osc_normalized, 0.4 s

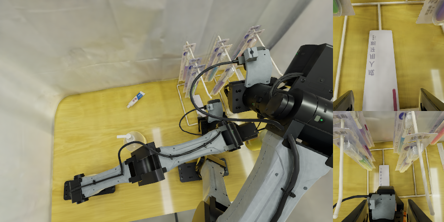R 209 -292 332, 64 4 -77, 6 -100 -1, 38. L 216 -279 73, 73 3 -68, 7 -100 3, 62. Camera 39 -88 723, 32 -4 -95, -14 -99 -1

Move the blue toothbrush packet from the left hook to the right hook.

[0.000, 0.000, 0.000, 0.000, 0.000, 0.000, 0.24, 0.000, -0.009, -0.006, -0.005, -0.006, 0.005, -0.27]
